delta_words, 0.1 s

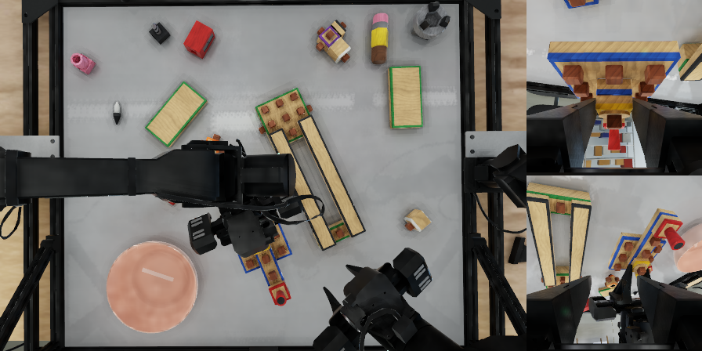R 116 518 -158, -45 85 26, -75 -19 -64, 45. L -15 605 -106, 27 72 -64, 92 -1 39, 31. Camera 716, -1 100 1, 100 1 0

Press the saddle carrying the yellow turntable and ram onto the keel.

R right 0 tipaway 0 open 1 L left 12 down 3 away 7 ccw 2 tipright 1 close 31
